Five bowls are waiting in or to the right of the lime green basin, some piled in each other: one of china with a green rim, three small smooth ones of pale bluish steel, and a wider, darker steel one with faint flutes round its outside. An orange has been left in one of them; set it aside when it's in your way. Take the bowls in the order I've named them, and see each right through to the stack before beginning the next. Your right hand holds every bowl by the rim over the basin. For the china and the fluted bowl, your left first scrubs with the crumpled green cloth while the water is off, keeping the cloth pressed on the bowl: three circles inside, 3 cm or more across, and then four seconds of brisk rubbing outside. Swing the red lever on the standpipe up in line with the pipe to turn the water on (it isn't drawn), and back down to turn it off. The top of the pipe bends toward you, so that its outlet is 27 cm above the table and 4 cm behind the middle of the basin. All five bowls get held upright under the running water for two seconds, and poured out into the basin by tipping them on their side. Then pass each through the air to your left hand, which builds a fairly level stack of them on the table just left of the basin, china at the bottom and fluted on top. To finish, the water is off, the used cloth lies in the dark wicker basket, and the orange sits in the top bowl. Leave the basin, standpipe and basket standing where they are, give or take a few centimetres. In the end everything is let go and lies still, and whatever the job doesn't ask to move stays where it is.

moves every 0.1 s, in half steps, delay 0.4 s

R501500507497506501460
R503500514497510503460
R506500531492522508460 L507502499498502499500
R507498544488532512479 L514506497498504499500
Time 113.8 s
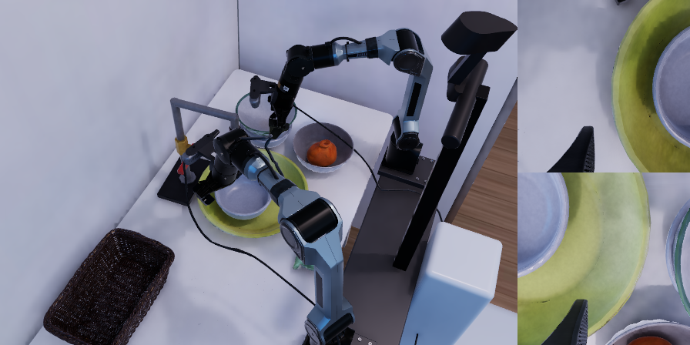C551 R510750498476597501506500600100 L476748440481595523567496574100

R508494553486540518491 L541516491493514497470
R507490555485542520500 L565524485489522495470
R504490541488532517500 L561516489493522497483
R501490538491530516500 L566516487493524497500
R502490536491530516500 L572518485493528497500
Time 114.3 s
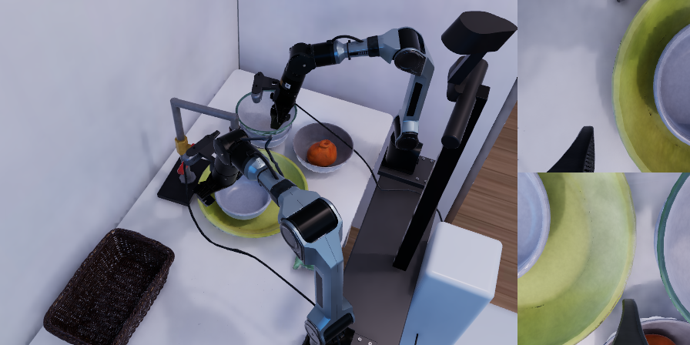C551 R512752504475597501517504598046 L477749439482596522567496574093

R502490540491532516500 L581522483491530496500
R503490543490532518500 L585522484491534496500
R504490545490534518500 L584522486493534497500
R503488543492532518500 L577520487493532497500
R504488545492534518500 L578522486493534497500
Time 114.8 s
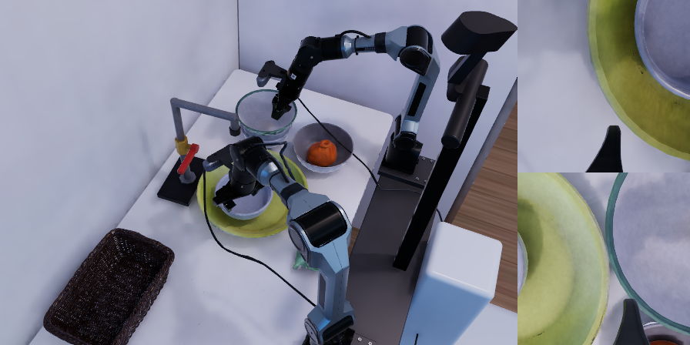C551 R514752512467594500539513591045 L490755435489598515578499562071

R504488547492536518500 L580522486493536497500
R503490543493532517500 L573520488494532498500
R504490545493534517500 L575520488494532498500
R504488545492534518500 L573520488493532497500
R505488544493532517500 L566518489494532498500
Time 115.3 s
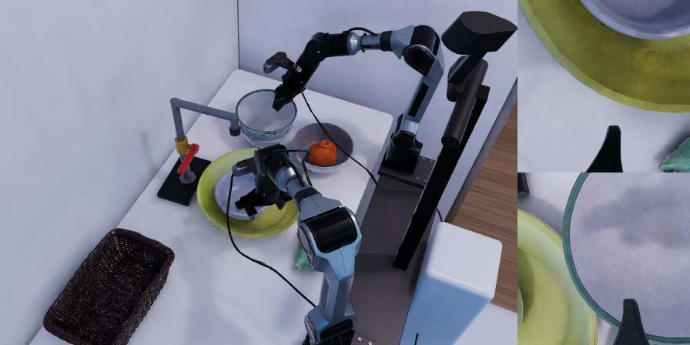C551 R516752521459591503556522580045 L506761431495600508590501543071

R503488538495528517500 L557514490495528496500
R503488534496524514500 L550512491497524497500
R503488529496520514500 L542508494499520497500
R502488525497518512500 L537506494499518497500
R501488522500514511500 L529504497501514498500
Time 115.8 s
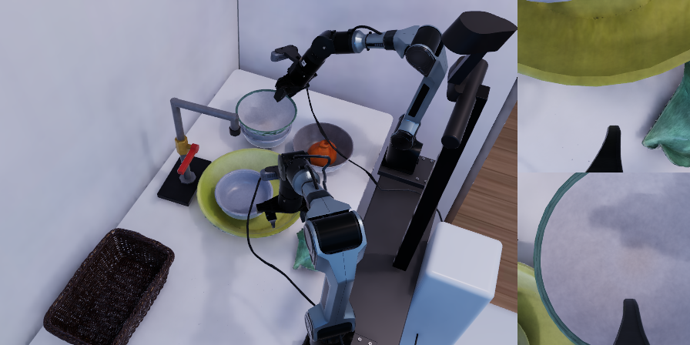C551 R517753529453588508571532563045 L520767427498600501598502520071

R499488517501512509500 L525502498501510498500
R499488517501510509500 L524502499501510498500
R500488515501510509500 L522502499501510498500
R501490518501510509500 L522502499501510498500
R502488516501510509500 L522502499501510498500
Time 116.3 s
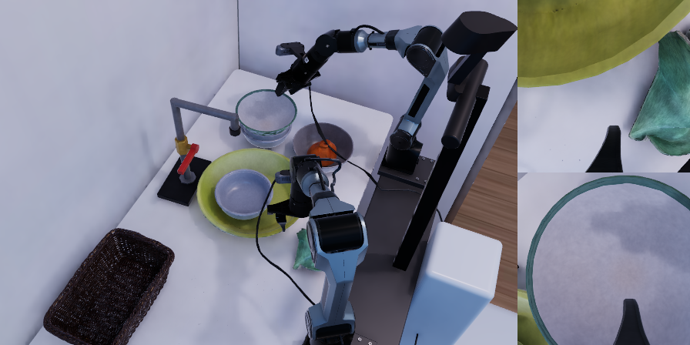C551 R518753533450586511575537555045 L526769425499600498600501509071

R501488513501508507500 L518500499501506498500
R499488508502506505500 L513500501
R498488506502504505500 L508498501
R498488506 L508498501
R498488506 L508498501
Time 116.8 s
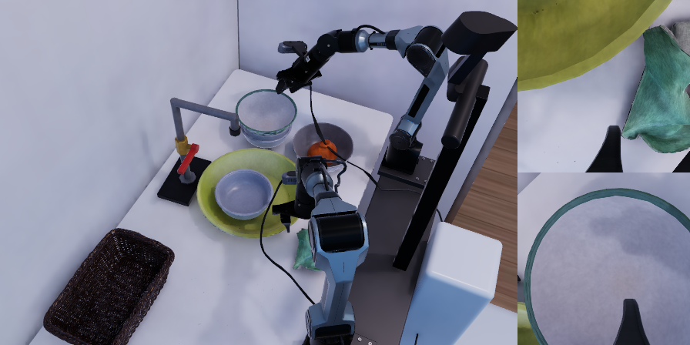C551 R519753536448585512577540550045 L529770425499600497600501503071

R499492506 L508498501
R500496504 L506498501
L504498502
hold
hold
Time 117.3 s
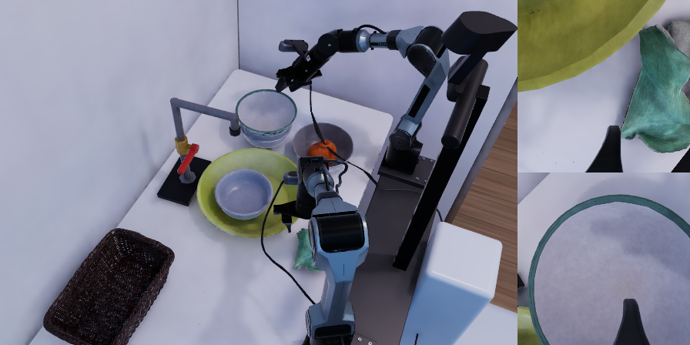C551 R518752536447584514577541548045 L530770425499600497600501502071

hold
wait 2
R510508507 L502504501504502500492
R522518516 L503506499512502498492
R536530527 L505514498524502499495
R545538532 L507520499535504500500
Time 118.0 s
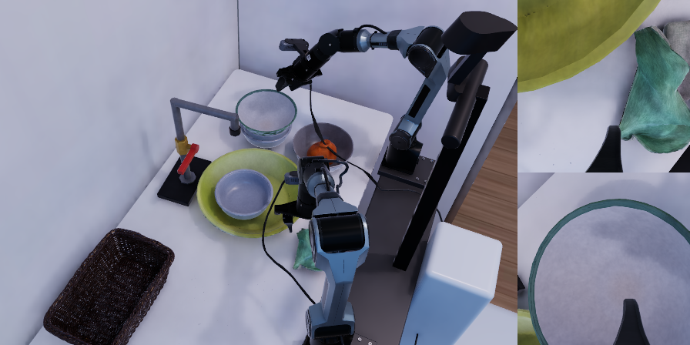C551 R519751537447583514577541548045 L530770425500600497600500502071

R535530526 L506524501541504500500
R522518516 L506522502541504500500
R503518503 L502526510532502501500
R493526497 L498532514522500501500
R482544490 L497550523511498500500
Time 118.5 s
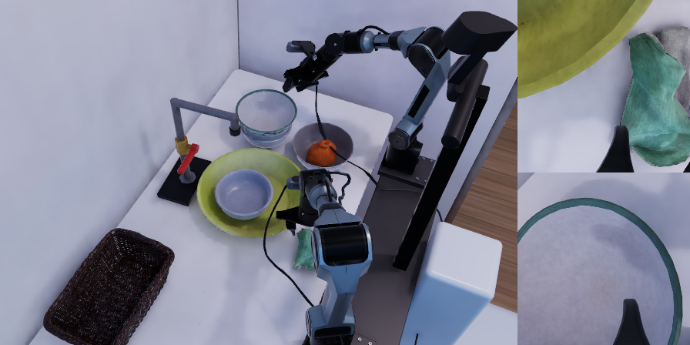C551 R526757541447584514578541548045 L532773423500599514600500499063

R475564483 L497566527
R474564480 L496578524
R477558482 L496578524
R485538489 L496564520
R491524492 L496552515
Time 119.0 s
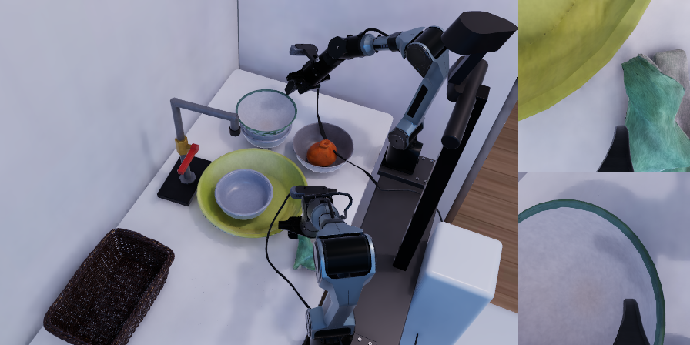C551 R525761542446583515577542548045 L533779425501596529600500497062

R494514493 L497536507491500501479
R495512491 L497524503480498500479
R497512492497498497460 L496514500470498500489
R497510492497498497460 L496510498462500501500
R497510492497498497470 L497508492462500501500
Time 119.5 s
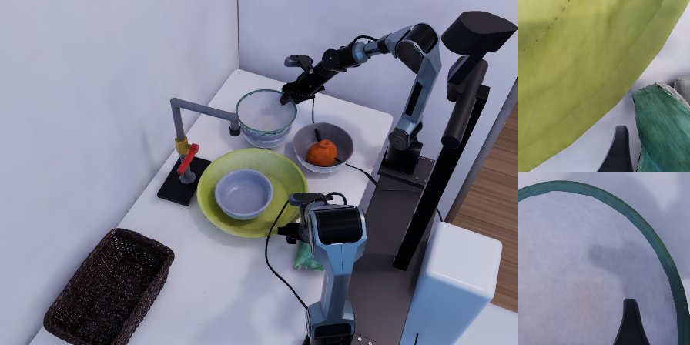C551 R522769540446582516577542548045 L533792429501596528600500498058

R497510492497498497491 L496508489464500502500
R499508493 L496506489475500502500
R499508493 L495506491484500502500
R499502493 L496506494490502502460
R499496493 L495506496493500501460
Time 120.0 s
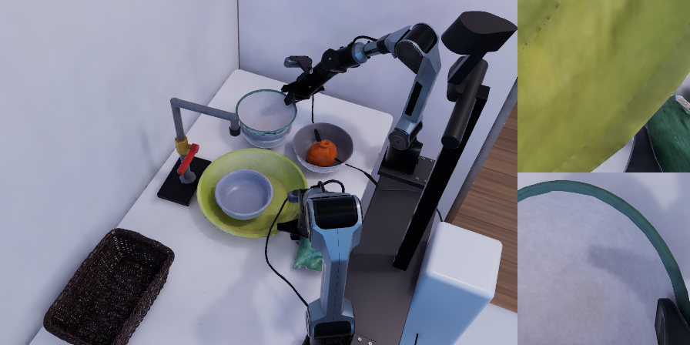C551 R522769540446582516577542548006 L533794430501599511600499499042

R499480493 L494504498495500502470
R499462493 L495504496495500502471
R500436496 L497498497497500503471
R497410497 L500492496497500501471
R495402502501500507496 L502464494
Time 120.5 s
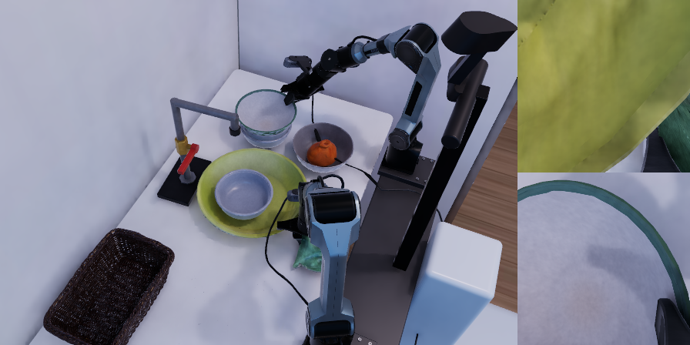C551 R522769540446583516578541548006 L533794430501600504600499499029

R489402511503504512496 L504436495
R486418513504506515496 L503440499
R483434514506508516496 L504440500
R485446515506508516496 L505444498
R485450515506508516496 L506444496
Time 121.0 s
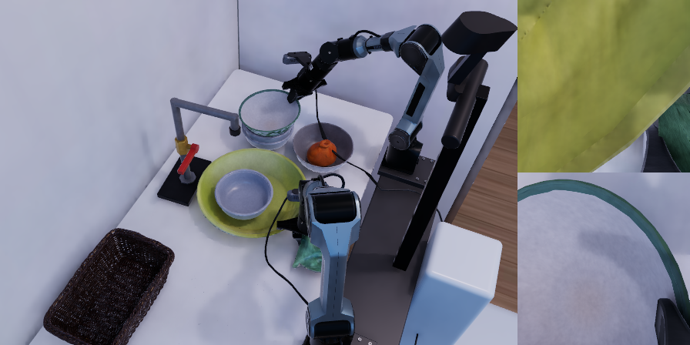C551 R524763537453588510578537550006 L532792429500600501600500499029

R483448514506506516496 L505450498
R483448514506506516496 L505458498
R484456513504506515496 L504466500
R489472511504506511496 L504470500
R495486507502504505496 L504472500
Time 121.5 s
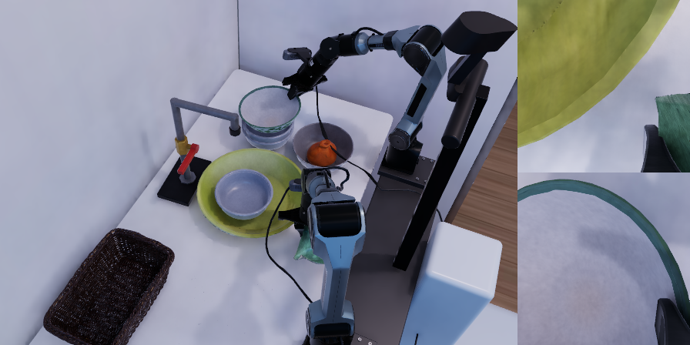C551 R524760538453588510579537550006 L533780428500600501600500498029

R498494506 L504474500
R498498506 L504474502
R498498506 L504474502
R498498504 L504478502
L504484502
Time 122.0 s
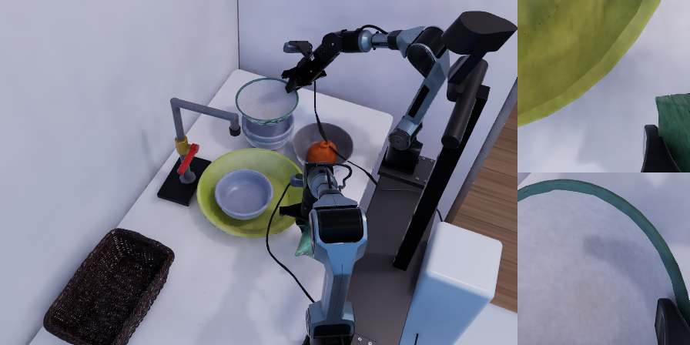C551 R522755538448585513578540549006 L533776428499600500600501498029

L504488502
L504490502
L503490503
L501492503
L502496501
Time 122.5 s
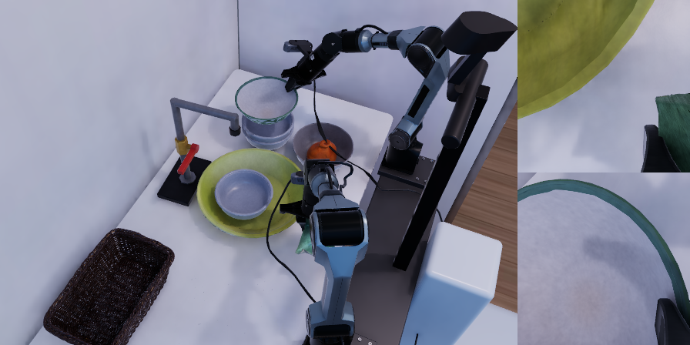C551 R522754539448584514578540549006 L533774428499600500600501498029

hold
hold
hold
hold
R497496488500494500496 L497492501504498500490
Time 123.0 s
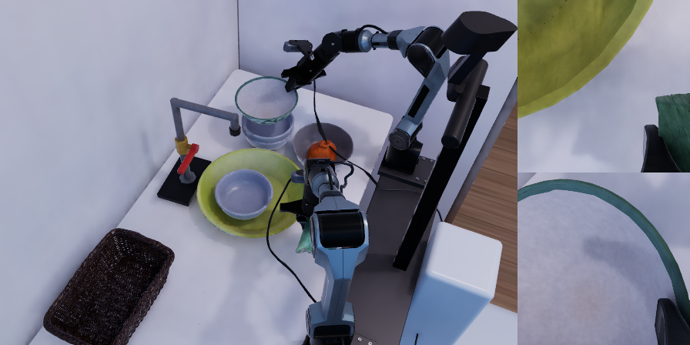C551 R522754539448584514578540549006 L534772428499600502600501498029

R496492474502488501496 L494484504511498500490
R492484447504476502496 L487468510522494501490
R488480421504464502496 L480458511530490502490
R491490429500468500496 L482466512528490501490
R494498421499464497496 L478464515530488502490
R494500413497462497496 L475458518534488502490
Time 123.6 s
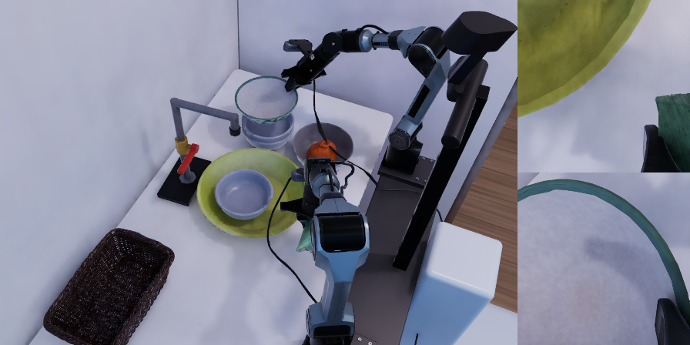C551 R522753538447584514576540551006 L534770428500600505600500499029

R496502424497466497496 L478462515530488502490
R493504414495462496496 L474456519534488502490
R491506409498460495496 L473452521536486502490
R494506421498466495496 L474460519532488503490
R492506418496462494496 L473456523533486503490
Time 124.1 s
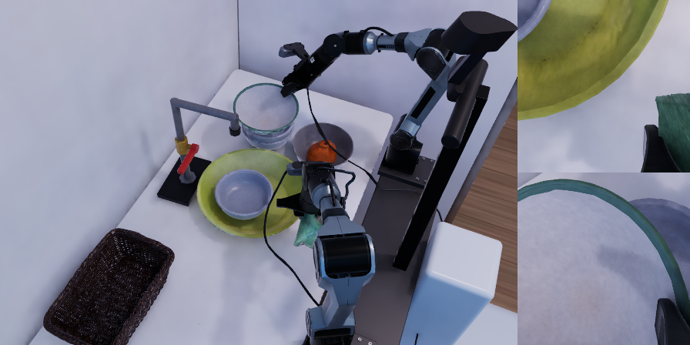C551 R518749526442582504562540568006 L531761431498597525600501505029

R488506412496460494496 L467450527536486502490
R488506425495466496496 L470458524532488503490
R487516418494464493496 L467452527533486503490
R488522412493460491496 L465448531535486504490
R491522424493464491496 L467454527532486503490
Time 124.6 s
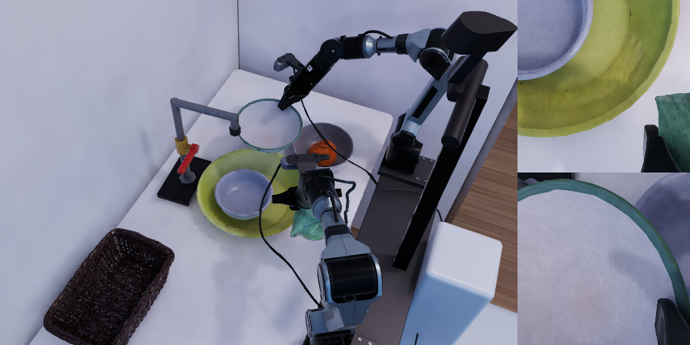C551 R516748512444582492544538581006 L527752434494589545599500513029

R492524418494462489496 L462450534533486503490
R490526411494460489496 L457446538535484504490
R492526418494464489496 L461452535531486504490
R497526425492468488496 L457446540533486503490
R500526428492470488496 L449440548537486505490
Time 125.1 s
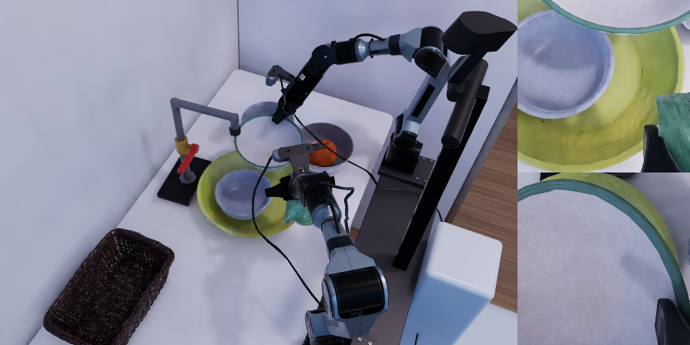C551 R511749497448583478523538590006 L520742440488576564597497522029

R503524438494474489496 L450442546534486506490
R506522450494480489496 L446448555534486506490
R511518463494484489496 L442456560535486504490
R513516471494488489496 L449466552528488506490
R515514476493490491496 L455498548523490503490
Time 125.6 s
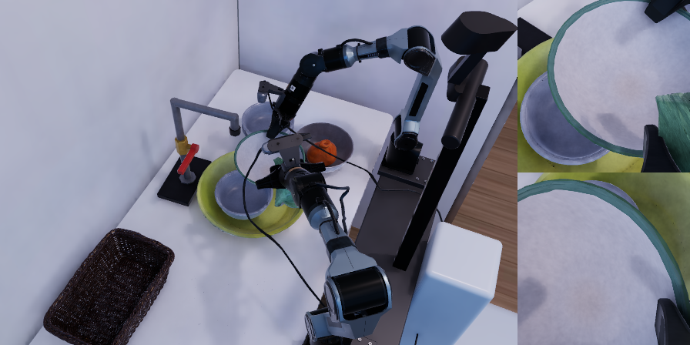C551 R507752486455584469507538592006 L514733446481562576595493530029

R516514478493492491496 L461526544518492503490
R518514479495494491496 L470530535513496506490
R517514481496494489496 L479538524507498503490
R517514481494494489496 L488538519
R515512485495496491496 L488538517
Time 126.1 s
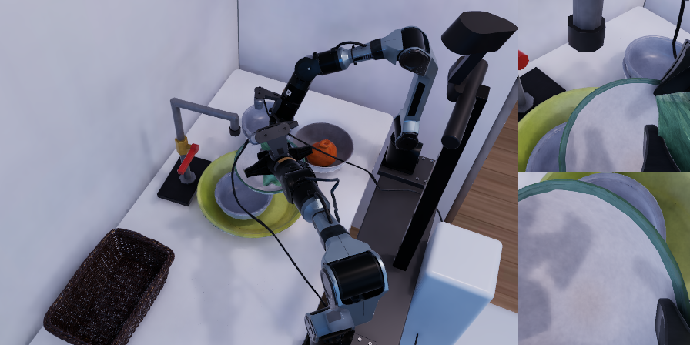C551 R506753483457584466502538592006 L505728456474547584593488536029

R511508489496498494496 L489536515
R507504494 L491530511
R505504498 L493524510
R504504500 L493522510
R504504500 L493520510
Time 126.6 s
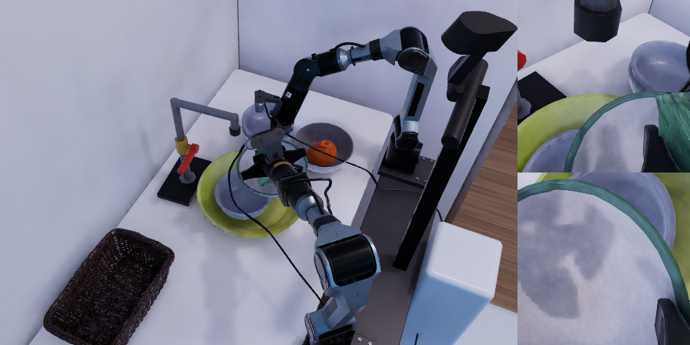C551 R508754481461585464501540592006 L503735460472544585592486537029

L493522510
L493522510
L494516508
L493510506
L495506502
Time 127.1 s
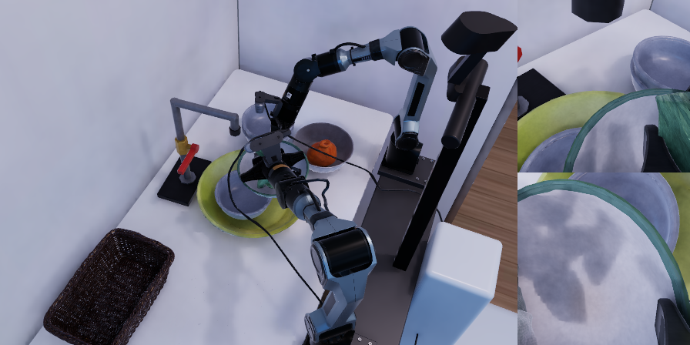C551 R508754481462585463501540591006 L502740462472544586592487537029

L495506502
L495506502
L495504502
L497504503
L497504501
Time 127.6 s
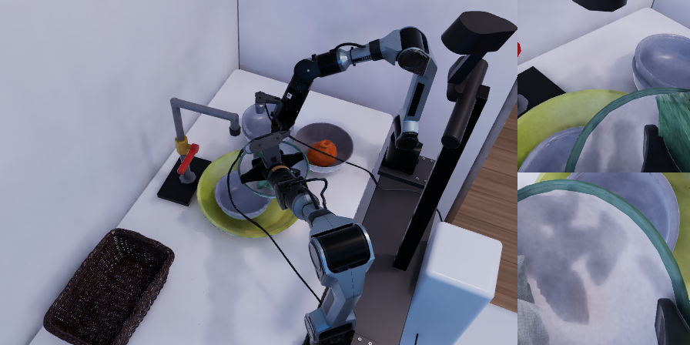C551 R508754481462585463502541591006 L502741462472544585592487537029

hold
hold
hold
hold
L502506501
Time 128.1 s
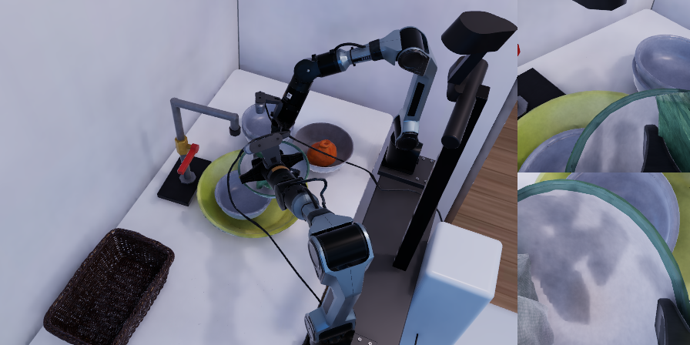C551 R508754481462585463501540591006 L502742463472543586592487537029

L502512501
L504512502
L504514502
L504514502
L504512502501502498490
L506514502
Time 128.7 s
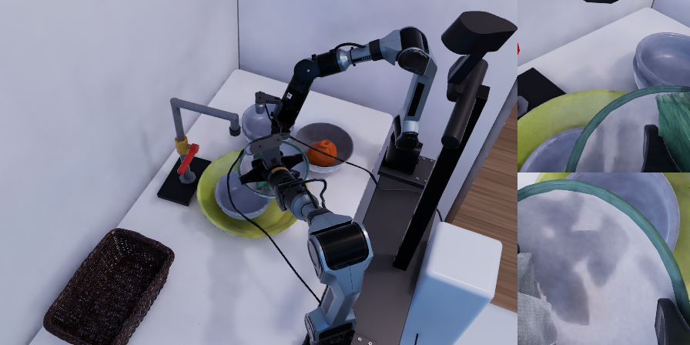C551 R508754481462585463501540591006 L502743463472543586592488536029

L506518501
L506518501
L504522500
L504526500
L505528498
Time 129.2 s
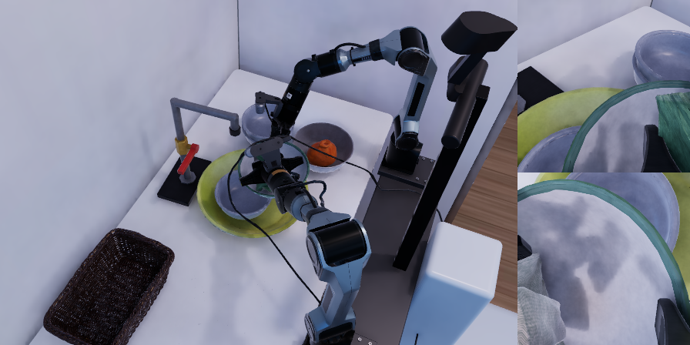C551 R508754481462585463501540591006 L502745463472542586593488536029

L500500500500500500490
L500500500
hold
hold
L524506489494504498490
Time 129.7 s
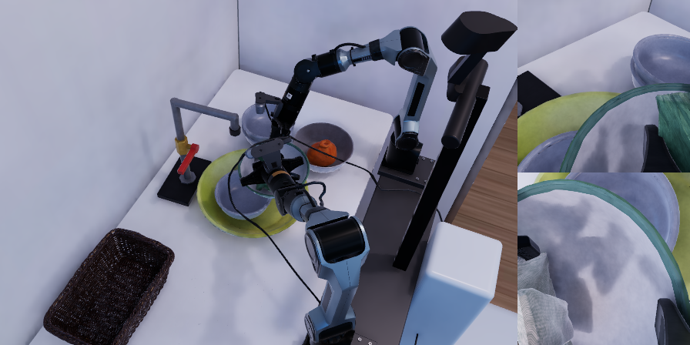C551 R509754481462585463502541591006 L502745464472540588593488535029

L548510479491508496490
L557502494491512496490
L555490513495514496490
L527496533499508497490
R495498502 L507506544
R495498502 L480512541499498497490
R495498502 L463510534499492497490
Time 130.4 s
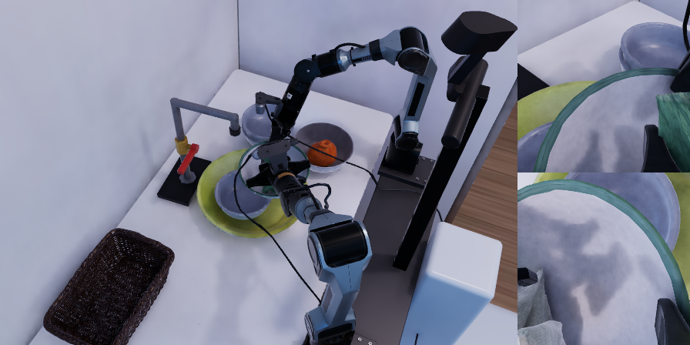C551 R509755480463585463501541591006 L508746463476543587594489532029

R495498502 L451502514501488498490
L442498497498486499490
L447488475498484499490
L455476463498486499490
L476468450498490499490
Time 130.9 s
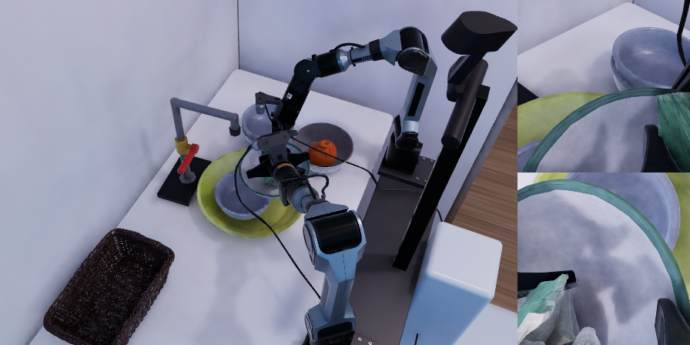C551 R509754481462585463501540592006 L506747470477543587594488531029

L488470441498492499490
L514488443498498499490
L529506447498502499490
L546526463496508498490
L557540479496512498490
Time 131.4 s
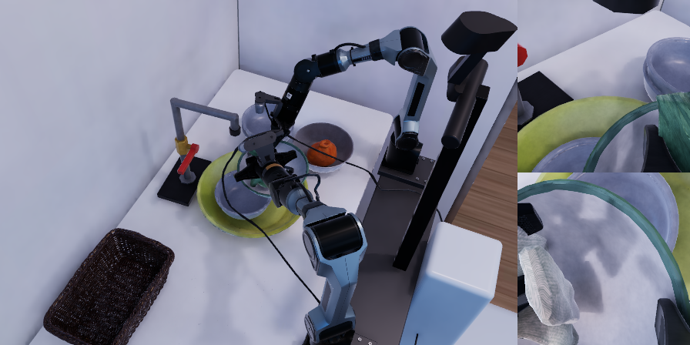C551 R508754481461585463502541591006 L498743465469543585591488539029

L559534499494514498490
L559522514494516498490
R498500504 L545512532496514498490
R498500504 L534508547497512497490
R497498503 L515512550497506497490
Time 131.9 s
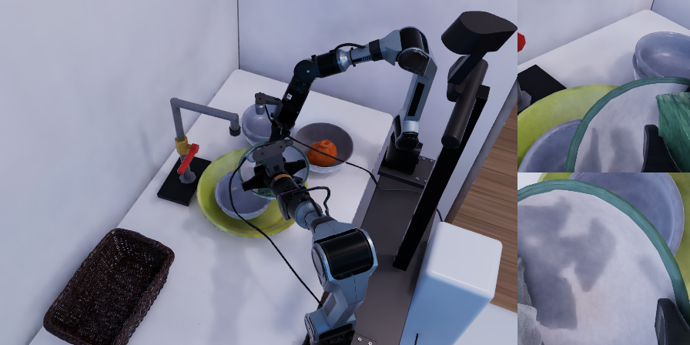C551 R509754480462585462501541591006 L504743459472541587593488536029

R497498503 L503516545
R496498500 L498520536
R496498500 L501516524
R496498498 L496512515498498499490
L491508511
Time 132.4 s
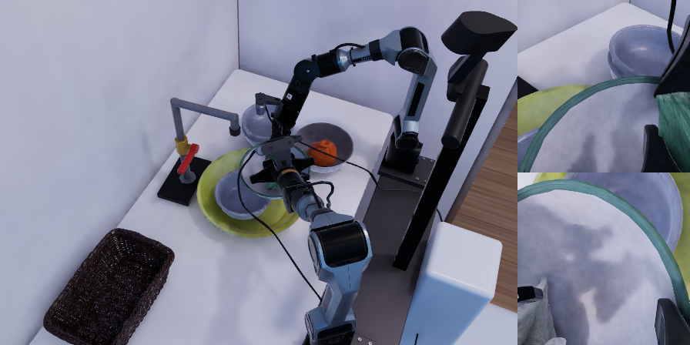C551 R509755480463585463500540592006 L510745465478542588595488529029

L487508510498496499490
L485508509
L483508508
R502500496 L483508508499496497490
R502500496 L487508505
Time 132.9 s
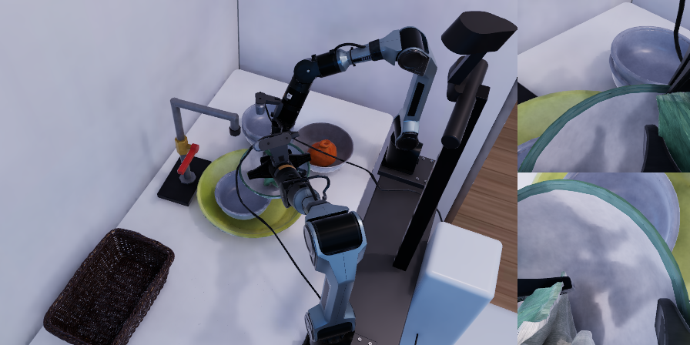C551 R509755481462585463501540592006 L508747469477542588595489530029

R503500497 L492508503
R503500497 L495508502
L497510501
L498510499
L498510499
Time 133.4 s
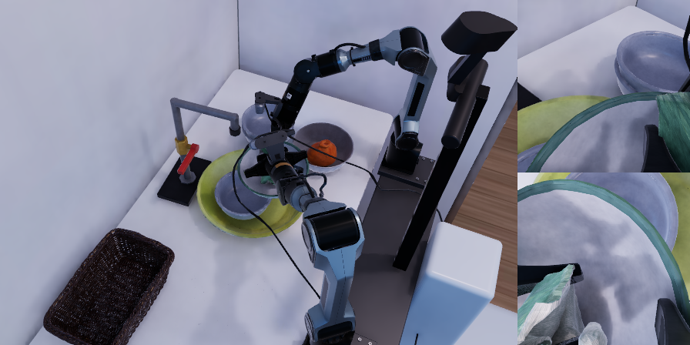C551 R508754481462585464502540592006 L506747471476542588594487531029

L498508499
L498508499
L498508499
L499506497
L499506497
L499506497
L499506497
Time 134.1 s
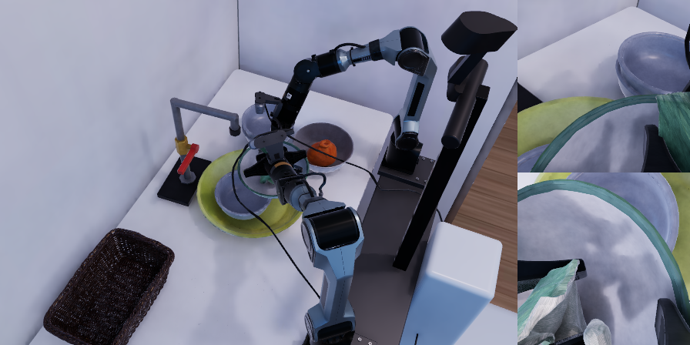C551 R508754481461585463501540592006 L505747471476542588594487532029

L501506498
L501506498
L501506498
L501504498
L501504498
L501504498
L501504498
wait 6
L479500493498494499490
L458496486498488499490
L450482470498486499490
L454466456500486500490
L476460444502490501490
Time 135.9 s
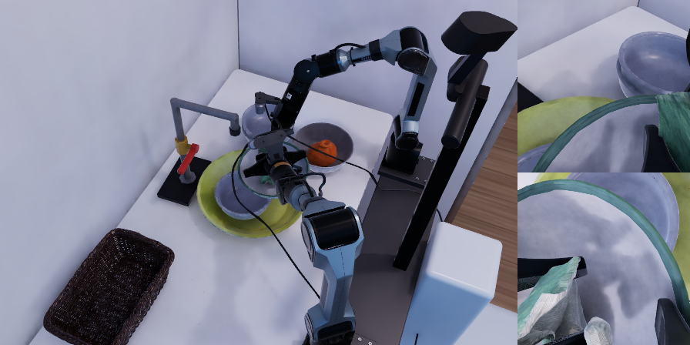C551 R508755481462585463501540592006 L505747471476542588594487532029

L488462436502492501490
L512480442503498503490
R499500506 L530498450501504503490
R499500508 L546512470501510503490
R498500510 L556520487502514501490
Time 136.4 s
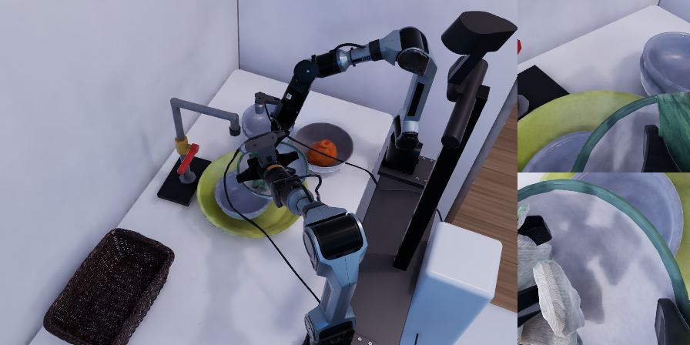C551 R508754480461584462502542591006 L499744465470544585591487539029

R497500512 L554508510502514501490
R493498510 L555494528503516499490
R490496509501506503496 L539494545501512498490
R491496507 L522494560504506495490
R490496502498506504496 L500502561506502496490
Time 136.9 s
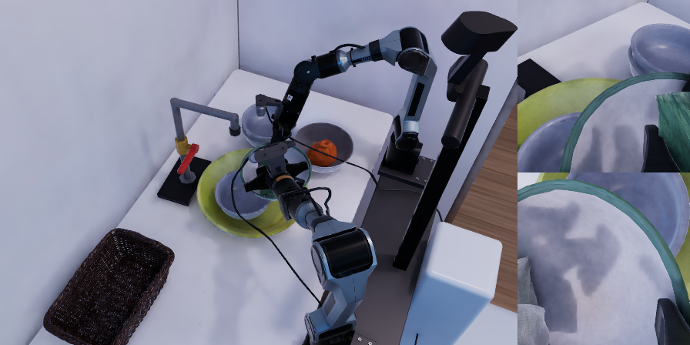C551 R510755479464585462499540591006 L507745459474543587594489533029

R489494500497504503496 L484508558508498497490
R492494499 L465496541510492498490
R498494488 L451486527507488499490
R503494482 L447476501505486498490
R507496479494498498496 L444470483505484498490
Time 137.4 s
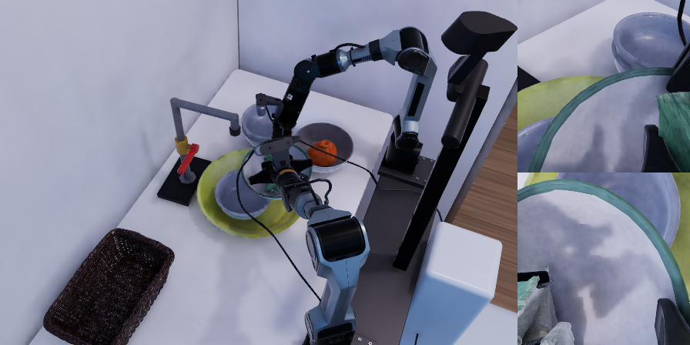C551 R509755481464586464500538592006 L508749466477546586595490530029

R507498483497496497496 L459462463503486499490
R508498492 L474454450503490499490
R508502501503494499496 L494462443504494500490
R511510509505494498496 L510474441504496500490
R509512515507496499496 L531498452504504502490
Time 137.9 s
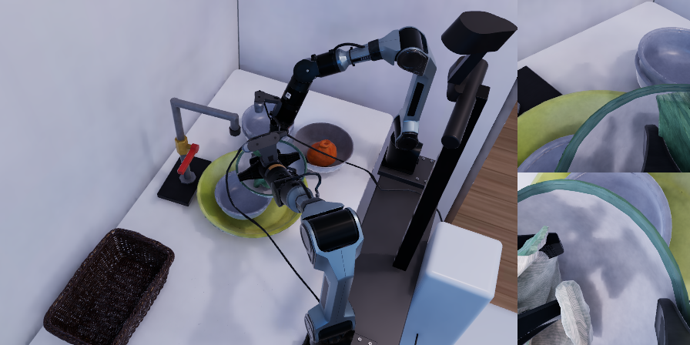C551 R507754481460584463504541591006 L499747468471545585592488537029

R506512516507498499496 L547520466501510503490
R504510515 L557520490502514501490
R499504513 L560510508502516501490
R493498510 L548494529502514501490
R490496509500506504496 L541488546501512498490
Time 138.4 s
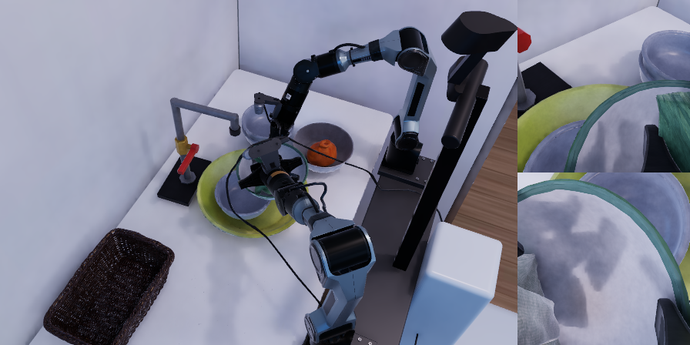C551 R508754478462584461501543590006 L502743459471543585592487538029

R490496502498506504496 L519494556503508497490
R489496495497504503495 L504502563506502496490
R490496493 L483502554508496497490
R492496494 L468498545507494499490
R497496488 L453488523507490499490
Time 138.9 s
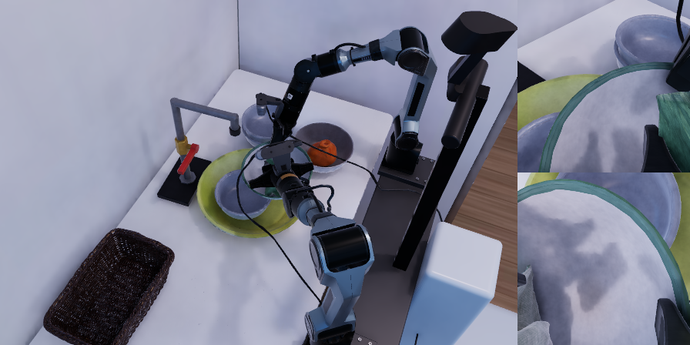C551 R510755481464586463499539592006 L509747462477545586595490530029

R503496484494500498496 L443484506507486499490
R506496481495498496496 L449470482505486498490
R507498483497494497496 L456460466504486500490
R507498490501494498496 L477458451502490501490
R509502499503494499496 L490458441504494502490
